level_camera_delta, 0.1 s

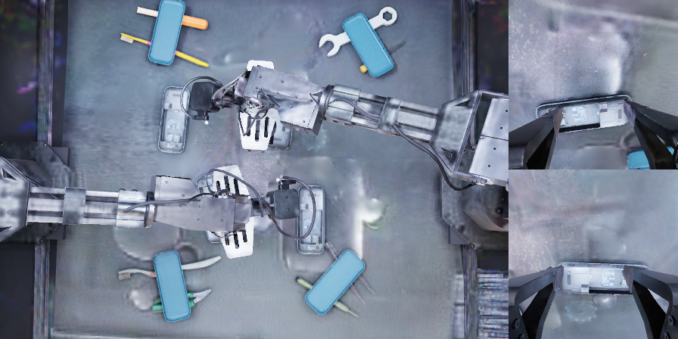R -7 798 155, -2 100 1, 10 -1 100, 63. L -54 800 -25, 1 100 0, 17 0 -98, 63. Camera 858, -2 100 7, 100 2 0

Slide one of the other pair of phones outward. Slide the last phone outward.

R493525508499502498500 L508525497501499503501
